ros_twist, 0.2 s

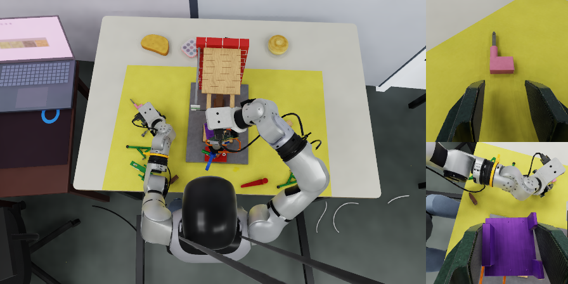R 250 -3 306, -2 70 -72, 98 15 12, 42. L 422 246 25, 67 56 -48, 64 -77 -1, 35. Camera -5 0 1024, 30 -1 -96, 0 -100 1

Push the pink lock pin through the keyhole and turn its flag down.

right_twist: {linear: {x: 0.004, y: -0.016, z: -0.043}, angular: {x: 0.03, y: 0.13, z: -0.23}}
right_gripper: {position: 0.000}
left_twist: {linear: {x: 0.000, y: 0.000, z: 0.000}, angular: {x: 0.00, y: 0.00, z: 0.00}}
left_gripper: {position: 0.035}
